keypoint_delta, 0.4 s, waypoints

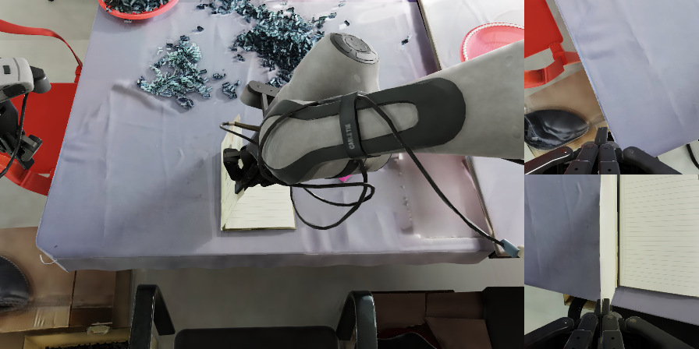R -24 732 461, -42 91 -2, 91 42 3, 4. L -426 747 521, 6 100 -2, 93 -6 -37, 1. Camera 871, 2 83 55, 100 -2 0

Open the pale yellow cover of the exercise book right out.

R499500501467484500533515503 L500502503496501501504500498
